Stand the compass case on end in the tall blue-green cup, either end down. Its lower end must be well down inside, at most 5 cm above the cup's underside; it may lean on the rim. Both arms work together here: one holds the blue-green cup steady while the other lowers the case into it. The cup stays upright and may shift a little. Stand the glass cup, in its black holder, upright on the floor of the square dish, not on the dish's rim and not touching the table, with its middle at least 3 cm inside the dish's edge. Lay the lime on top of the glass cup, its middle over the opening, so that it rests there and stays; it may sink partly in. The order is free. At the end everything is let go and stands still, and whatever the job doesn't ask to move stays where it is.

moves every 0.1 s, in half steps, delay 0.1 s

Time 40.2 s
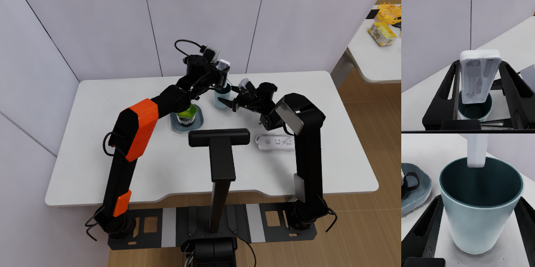C559 R514688414415512552552499585069 L515649413556525579581499442041

hold
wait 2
L502508500502502500490
L502516500
L500538500
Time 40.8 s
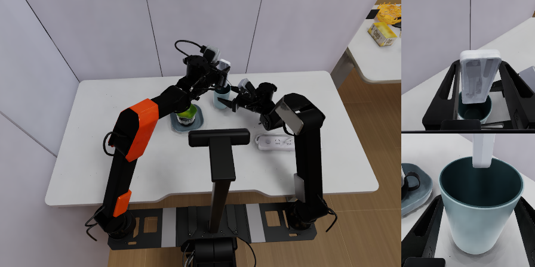C559 R514688414415512552552499585069 L516649413557524579581500441041

L500552500
L500568500
L500576500
L500560500
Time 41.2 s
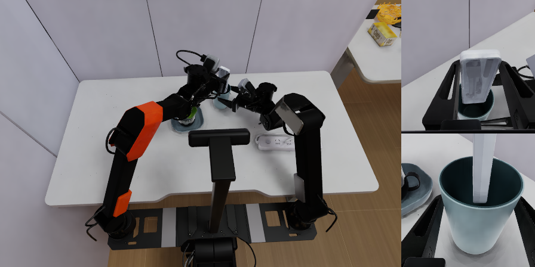C559 R514688414415512552552499585069 L516658413558523579581500441041

L500552500
L500546500
L500542500
L498536500
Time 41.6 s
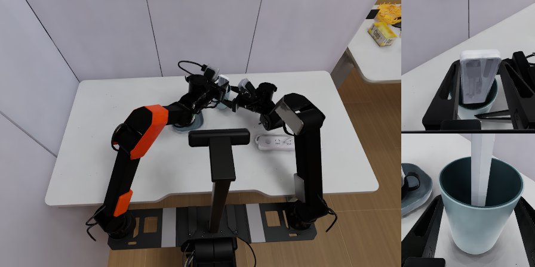C559 R514688414415512552552499585069 L516668413557523578581500441041

L498532502
L498524502
L498520502
L498518502
